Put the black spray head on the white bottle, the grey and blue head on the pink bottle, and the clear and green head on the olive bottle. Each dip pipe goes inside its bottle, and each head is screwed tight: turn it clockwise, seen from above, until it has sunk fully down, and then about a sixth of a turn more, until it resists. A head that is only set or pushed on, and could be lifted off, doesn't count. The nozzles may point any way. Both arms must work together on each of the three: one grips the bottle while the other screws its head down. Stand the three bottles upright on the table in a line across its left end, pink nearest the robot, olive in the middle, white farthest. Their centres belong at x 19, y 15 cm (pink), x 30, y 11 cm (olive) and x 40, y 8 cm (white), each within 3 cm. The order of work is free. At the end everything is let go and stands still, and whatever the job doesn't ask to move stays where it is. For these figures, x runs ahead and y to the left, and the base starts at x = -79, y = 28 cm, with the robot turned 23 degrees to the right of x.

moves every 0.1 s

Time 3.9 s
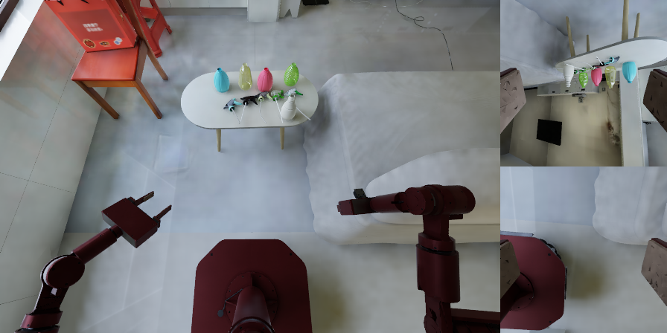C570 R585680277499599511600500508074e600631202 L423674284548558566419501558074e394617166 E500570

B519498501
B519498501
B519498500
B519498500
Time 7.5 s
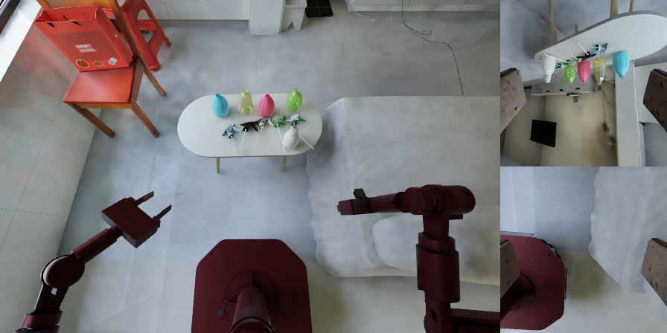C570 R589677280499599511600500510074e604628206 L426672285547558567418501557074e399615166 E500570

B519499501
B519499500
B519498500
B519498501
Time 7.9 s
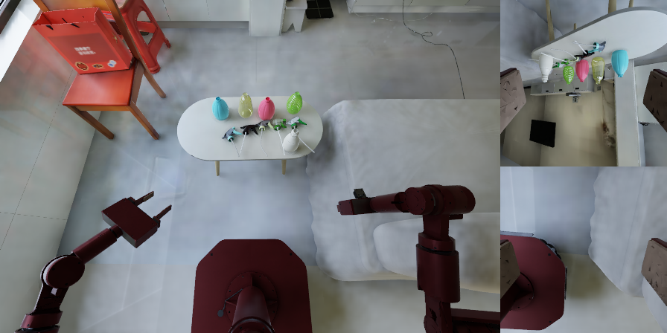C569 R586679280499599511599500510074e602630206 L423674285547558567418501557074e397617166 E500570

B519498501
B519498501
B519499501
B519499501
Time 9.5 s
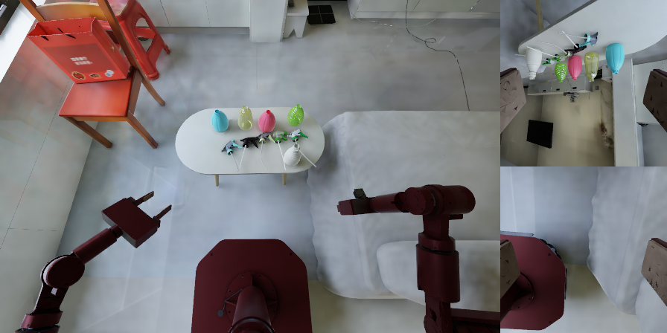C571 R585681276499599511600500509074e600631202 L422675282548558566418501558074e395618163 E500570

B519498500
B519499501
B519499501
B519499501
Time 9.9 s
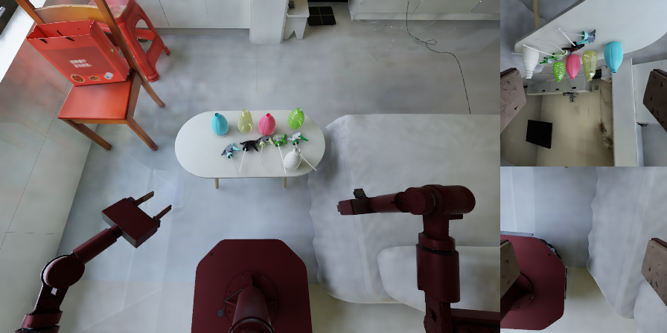C570 R586681279499599511600500510074e602632205 L423676284547558567418501557074e397619165 E500570

B519499501
B519498500
B519498500
B519498501
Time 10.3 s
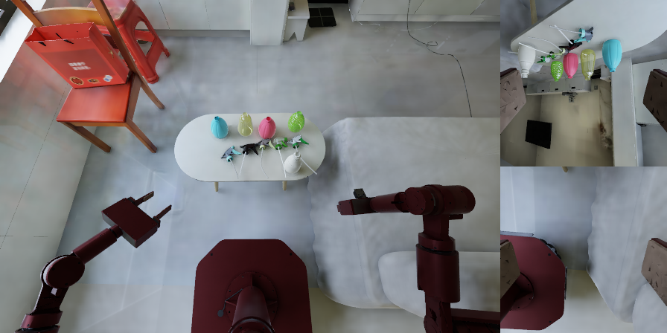C570 R586680279499599511600500510074e602630205 L423674284547558567418501557074e397617165 E500570

B519498501
B519499501
B519499501
B519499501
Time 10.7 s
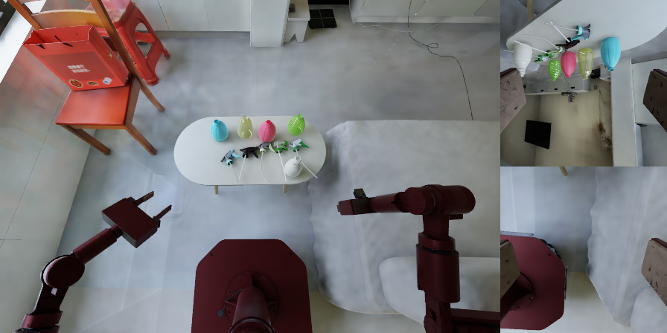C571 R580679272499599511600500509074e595630198 L418673279548558566418501558074e390617161 E500570

B519498501
B519498501
B519498500
B519498500
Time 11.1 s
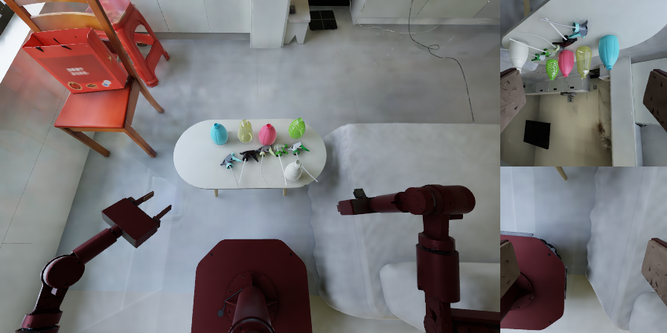C570 R588679280499599511599500510074e605630206 L426673284547558567418501557074e400616165 E500570

B519499501
B519499501
B519499501
B519499501
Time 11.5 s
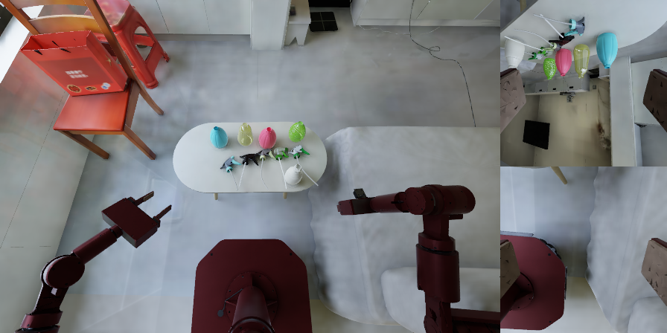C570 R587680277499599511600500510074e603630203 L425674283547558567418501557074e398617164 E500570

B519498501
B519498501
B519498501
B519498500
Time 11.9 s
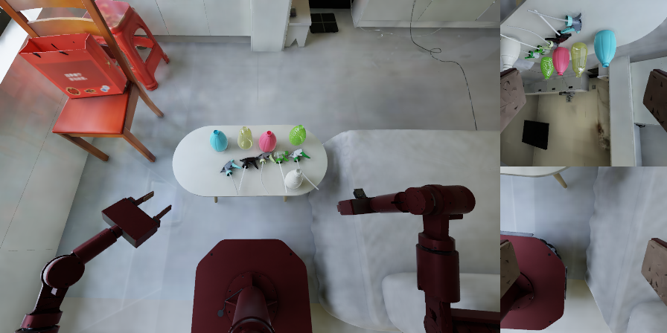C571 R584676272499599511600500510074e600627198 L421671277547558567418501557074e395614158 E500570

B519499500
B519499501
B519499501
B519499501
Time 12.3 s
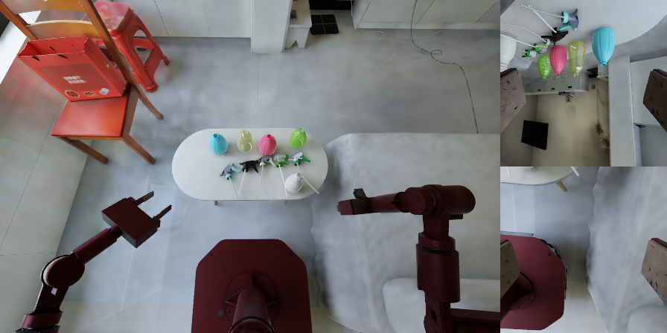C570 R584681279499599511599500510074e600632205 L421676284547558567418501557074e395619165 E500570

B519498501
B519498500
B519498500
B519498501
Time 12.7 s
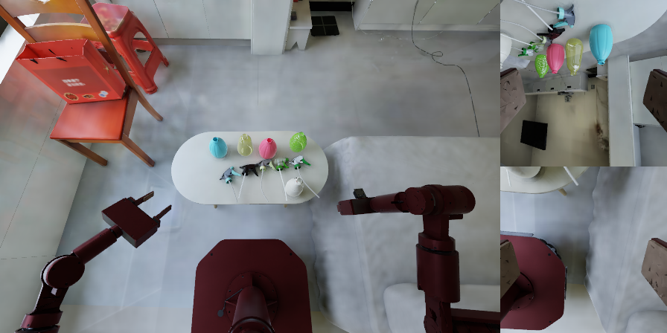C570 R586677281499599511599500510074e602627207 L423671285547558567417501556074e397614166 E500570

B519499501
B519499501
B519499501
B519499501
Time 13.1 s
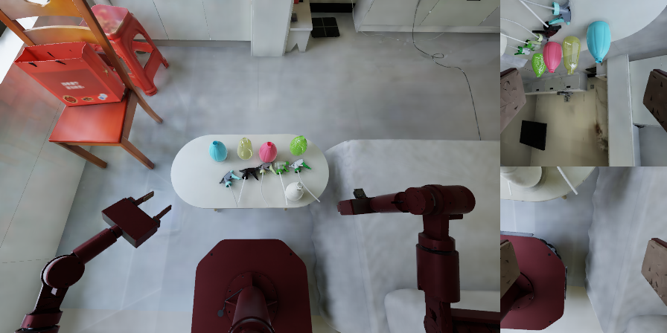C569 R584680280499599511600500509074e599631206 L422674287548558566419501558074e394617169 E500570

B519498501
B519498500
B519498500
B519499501
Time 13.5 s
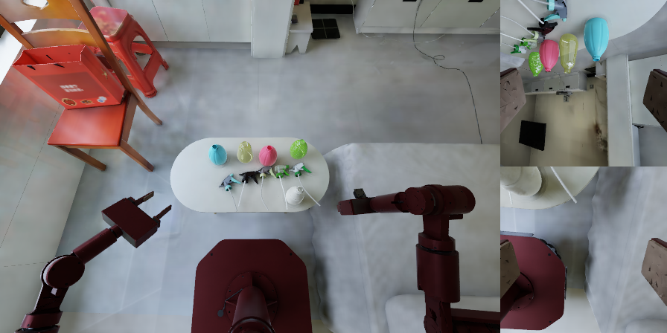C570 R587680278499599511600500509074e602631204 L424675284547558566418501557074e397618165 E500570

B519499501
B519499501
B519499501
B519498500
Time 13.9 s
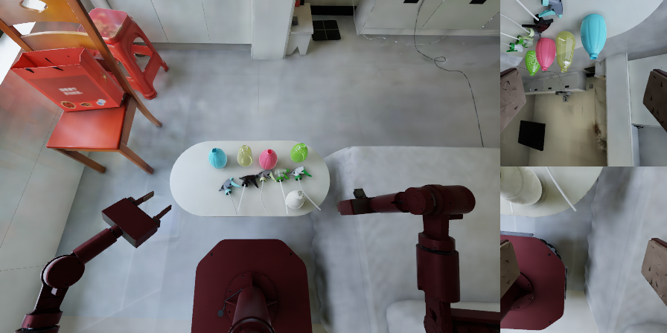C570 R585682276499599511600500509074e601633202 L423677282547558566418501558074e395620164 E500570

B519498500
B519498501
B519499501
B519499501
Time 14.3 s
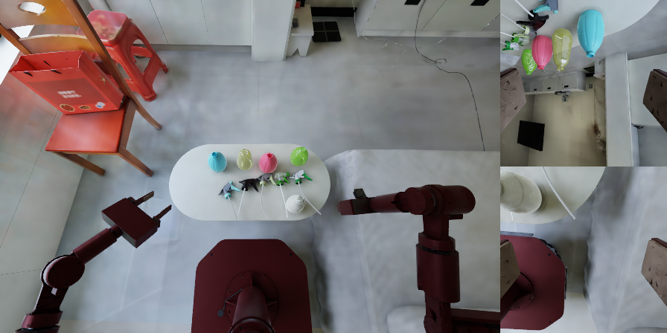C570 R588674277499599511600500510074e604625203 L426669282547558567418501557074e399612163 E500570

B519499501
B519499501
B519498501
B519498500
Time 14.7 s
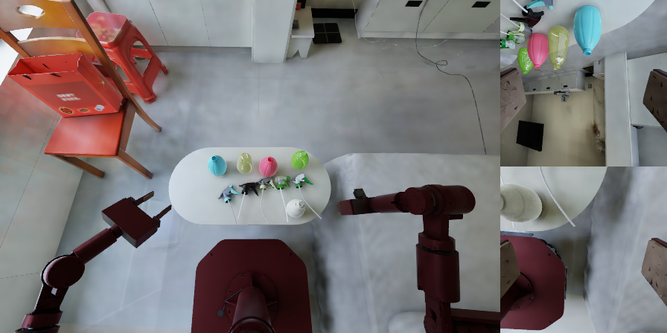C570 R585679276499599511600500509074e600629201 L422673282548558566418501558074e394616164 E500570

B519498500
B519499501
B519499501
B519499501
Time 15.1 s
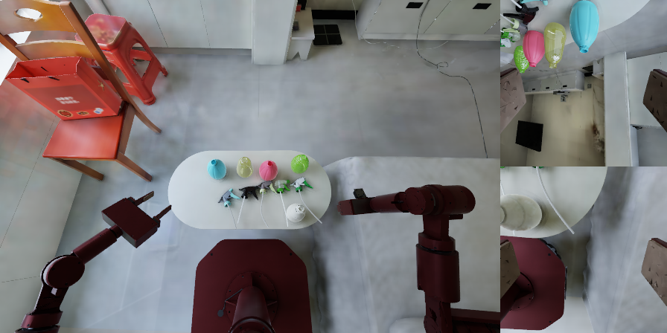C570 R583678277499599511600500509074e599629203 L421673283547558566418501557074e394616164 E500570

B519499501
B519498501
B519498500
B519498500
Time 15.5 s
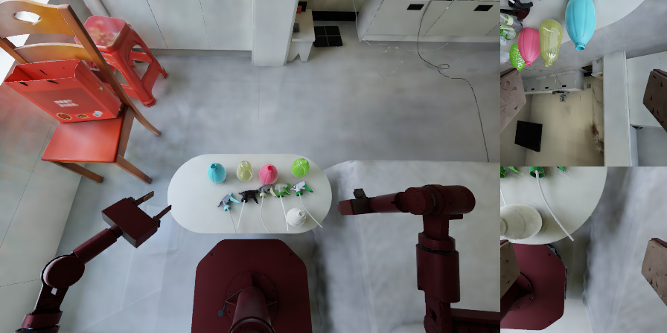C570 R587679279499599511600500509074e602630205 L424673285547558566418501557074e397617166 E500570

B519499501
B519499501
B514499500
B509499500
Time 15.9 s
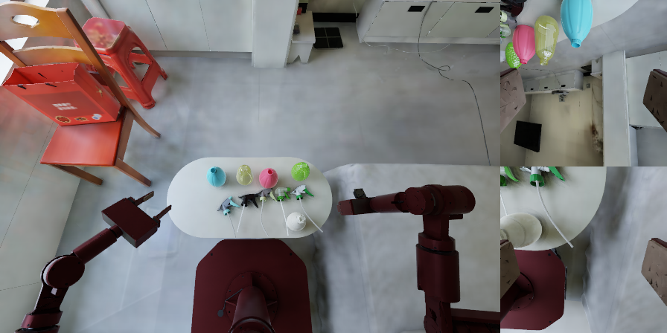C570 R589679277499599511600500510074e605630203 L426673283547558567418501557074e400616164 E500570

hold
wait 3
B506499500
B510498500
B515497500
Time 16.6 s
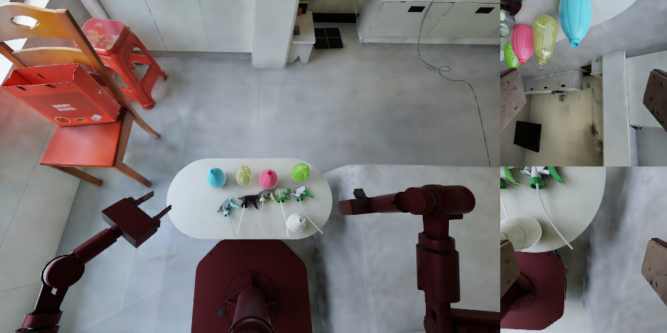C570 R589679278499599511600500510074e605630204 L426673283547558567418501557074e400616164 E500570

B517497500
B518497500
B518497500
B518497500
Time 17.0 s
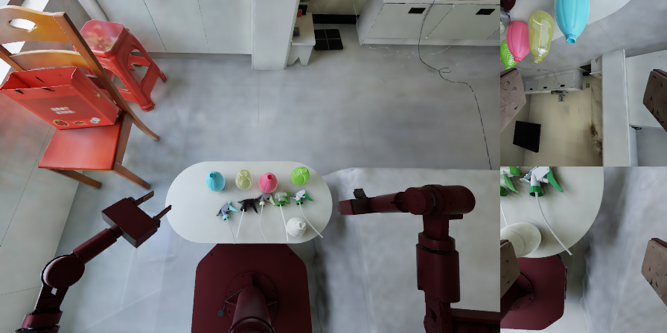C570 R583680274499599511600500509074e598630200 L420674281548558566418501558074e393617162 E500570

B518496500
B518496500
B519496500
B519497500
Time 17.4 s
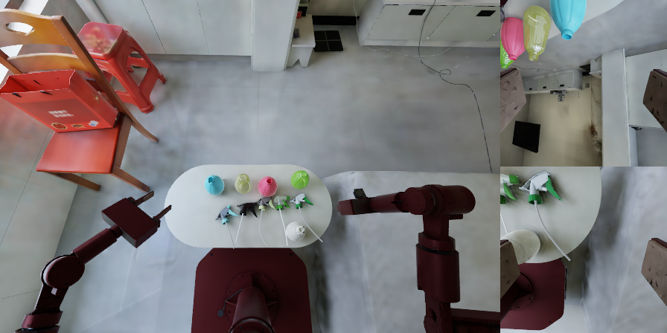C570 R584682278499599511599500510074e600633204 L421676282547558567417501556074e395619163 E500570

B519497500
B514497500
B508497500
hold
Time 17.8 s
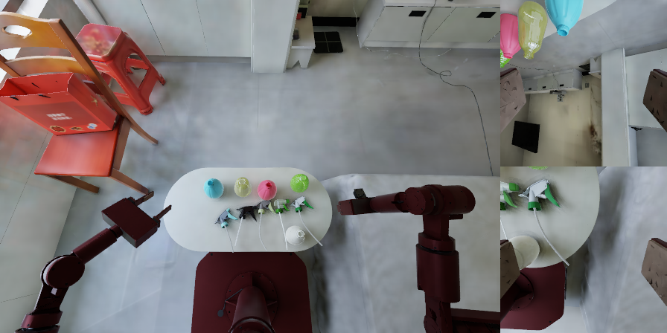C570 R588676277499599511600500509074e603626203 L425670283547558566418501557074e398613165 E500570

B502497500
hold
hold
B501497500
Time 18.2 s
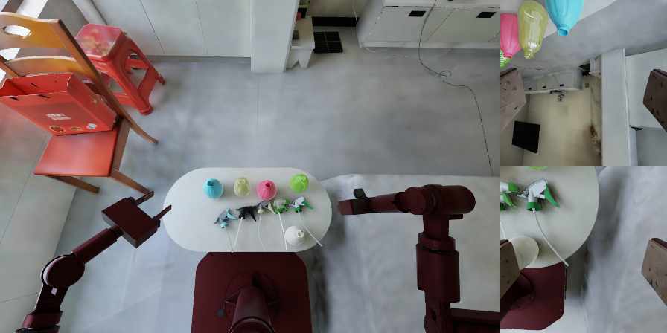C570 R587676277499599511600500509074e603626203 L425670283547558566418501557074e398613165 E500570

hold
hold
hold
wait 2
R485507500501501502500 L510502503508506492500
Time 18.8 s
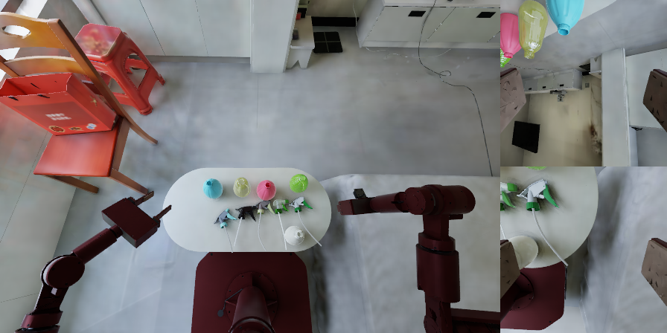C570 R586676277499599511600500509074e602626203 L426670283550555567419501559074e396613165 E500570

R469515500501501503500 L520504504513511486500
R478510499 L511503504509506488500
R475513499501500502469 L517504508510508483500
R481511500501501501469 L517502507509508486500
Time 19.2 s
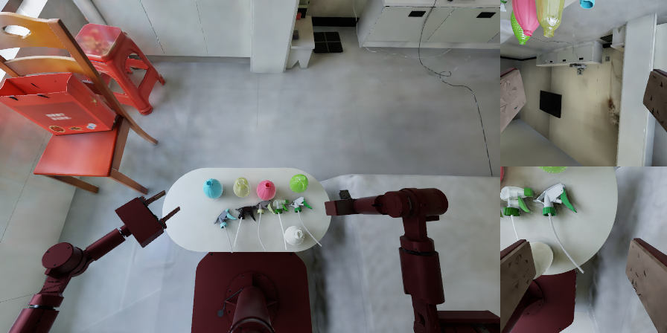C570 R576681277496599513600503508050e596626201 L433672285568533566429506570074e388616174 E500570

R473514499501501502489 L524499511511509480500
R462523499502501502500 L540509512510514478500
R454529498502500503500 L548509519507515477500
R457532499502501502500 L550516518499512489500
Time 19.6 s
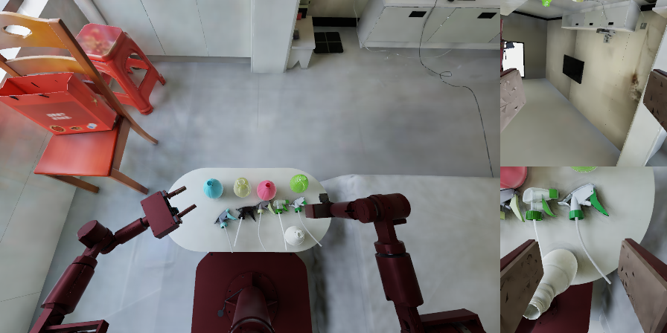C570 R563690277493599515600506507044e590626199 L447676288583506555445514582074e393625195 E500570

R458533499502501501500 L550520519492508500500
R459535499502501501500 L549529516488504515500
R460537500503501501500 L548532515487500525500
R465538501 L543532512489497532500
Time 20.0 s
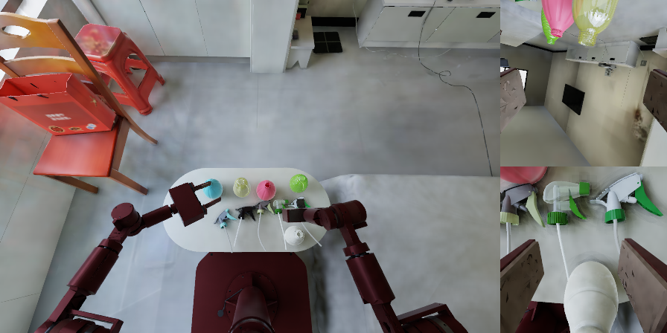C570 R544707277492598518600507505044e580625199 L469690296581536547445519581074e401626203 E500570

R468538501502500501500 L538531511491495536500
R477537504 L534531515496496531500
R484537504 L536533521498495528500e568497513
R492532506 L533531523500497518500e552497524
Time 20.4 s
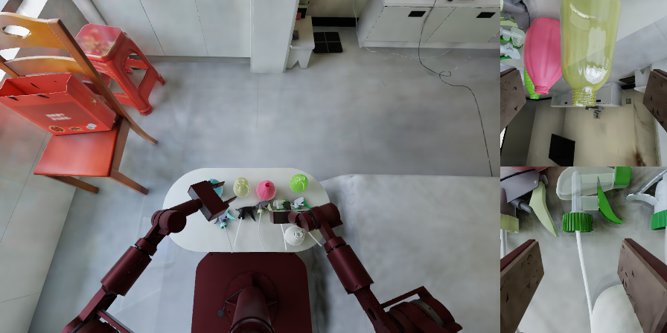C570 R535723278491598520600508504044e575624206 L481704300560565546437504577074e414625204 E500570

R496526506 L529527520502500508500e529497532
R499514504e504502512 L514512512
R499503501e505502504 L503502504
hold
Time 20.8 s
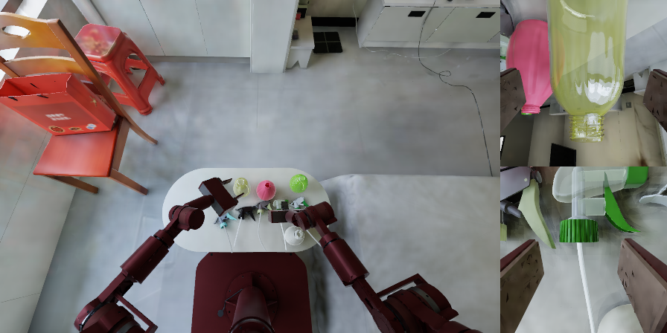C570 R534728279491598520600508505044e576625210 L486709304557567547436500577074e421625212 E500570

hold
hold
R499503500501501500500 L502501503
R499506499 L504503505499499500500
R498507499 L505504506
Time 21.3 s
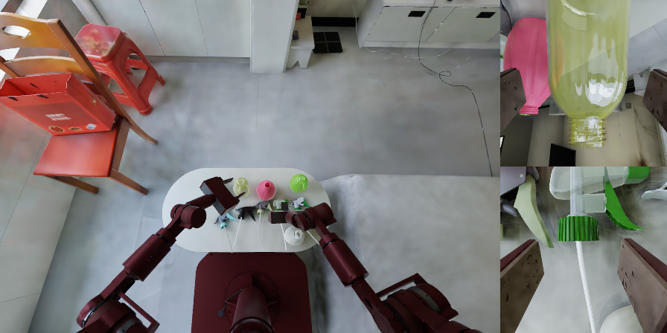C570 R534729279492597521600508504044e576625210 L487709305557568547436501577074e422624213 E500570

R498506500501500499500 L506503506
R498506500 L505504506
R498507500 L505505505e495499513
R499507501 L505505505e494499513
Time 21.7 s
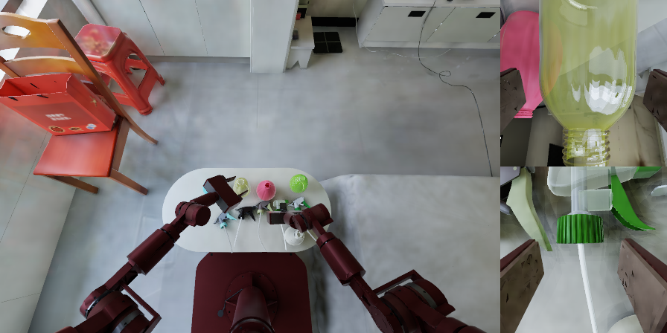C570 R534733279492597521600507504044e575624213 L490711307557568547436501577074e422624218 E500570

R499507502 L504506505
R499507502e503501510 L504506505
R499507502e504501510 L505506504
R500507502 L505505504
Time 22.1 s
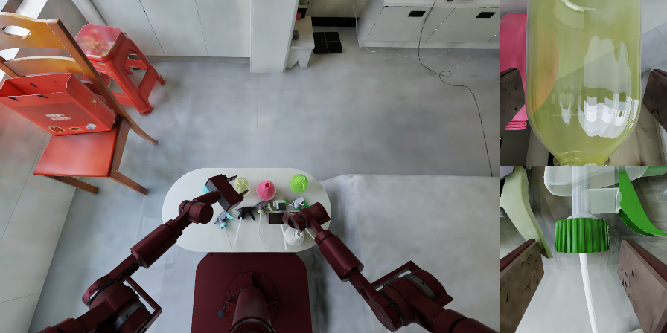C570 R533735279493597522600507504044e575624216 L491714309557568547436501577074e423623222 E500570

R500507502 L505505505
R500507502 L505506505
R499506502 L505505505
R499503501500500500460 L503502503500499500460e497497511
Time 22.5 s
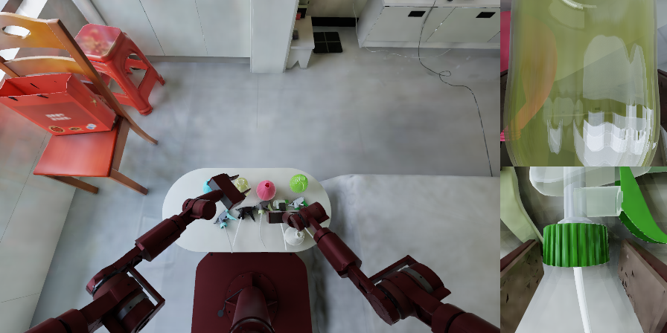C570 R533738280493597522600506504037e574624219 L494716311557568547435502576069e424622228 E500570

R499501501500500500460 L501500501500499500460e495499505
R500500500500500500471 L499501500501501501460
R500500500500500500471 L500501500500501500460
R500500500500500500471 L500500500500500500460
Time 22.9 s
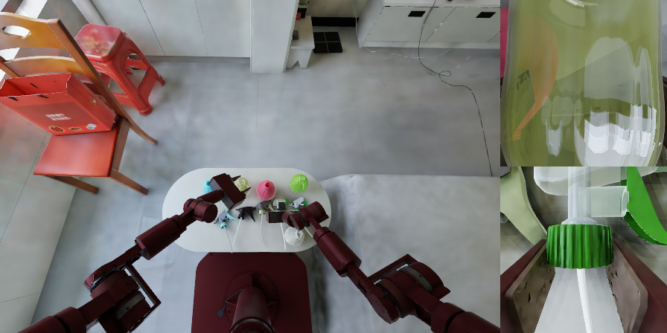C570 R533738280493597522600507504030e574624219 L494716311557568547436501577062e423621229 E500570

hold
hold
hold
hold
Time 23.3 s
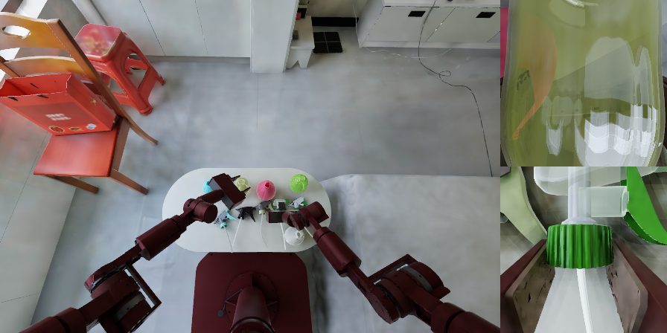C570 R533738280493597522600507504030e574624219 L494716311557568547435501576062e423621229 E500570

hold
hold
R496478500500503500490 L500490499
R492456500500507500490 L501479499
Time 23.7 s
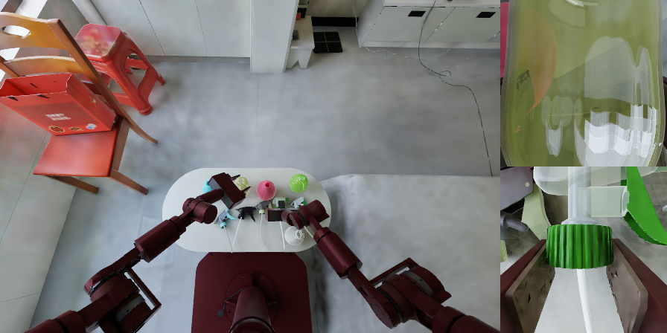C570 R532732281493597523600507501030e574624216 L494713311557568547435501576062e423622226 E500570

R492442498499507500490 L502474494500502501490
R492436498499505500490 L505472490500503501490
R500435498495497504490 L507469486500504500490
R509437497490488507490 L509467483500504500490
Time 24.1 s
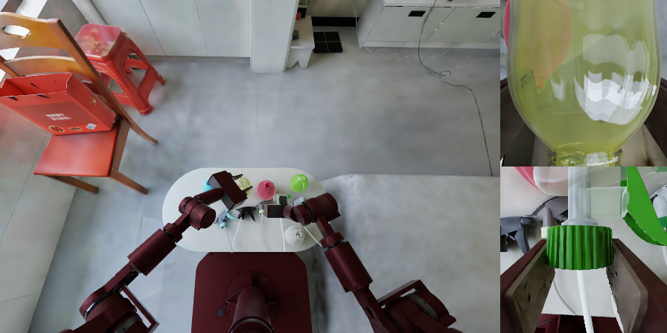C570 R530705280490598516599510501030e576624208 L497700307559568545439501579043e422624216 E500570

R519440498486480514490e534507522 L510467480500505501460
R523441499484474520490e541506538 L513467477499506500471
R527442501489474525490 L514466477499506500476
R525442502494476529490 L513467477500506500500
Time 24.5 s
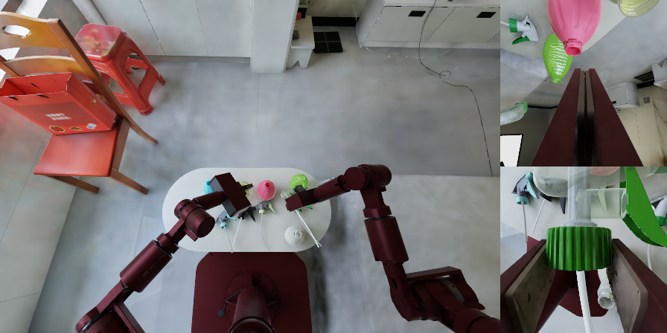C570 R539680279458590489584543532030e589626219 L502686298562568539446501584000e422624208 E500570

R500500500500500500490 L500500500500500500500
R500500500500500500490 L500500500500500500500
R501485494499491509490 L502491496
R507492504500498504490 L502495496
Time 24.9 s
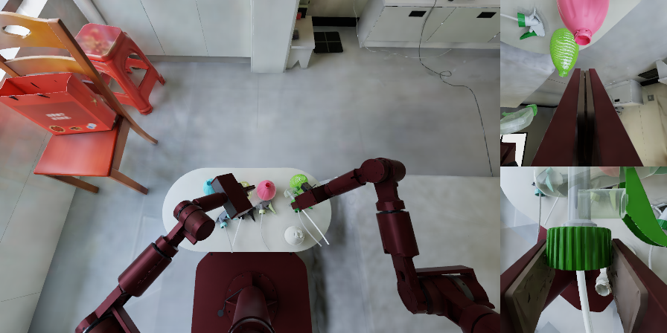C570 R541677280454588487580547536030e593626221 L504683297563568538447501585000e422624207 E500570

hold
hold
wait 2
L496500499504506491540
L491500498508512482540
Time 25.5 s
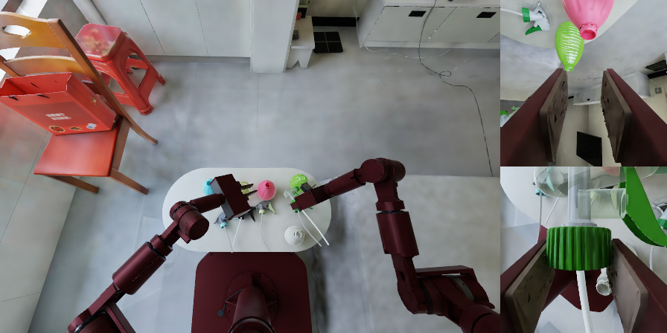C570 R541677279454588487580548536030e593626221 L504683296568563537451501587019e418625208 E500570

L487501498508509481540
L488501500505503487534
L489505498503502490519
L491501499505503489500
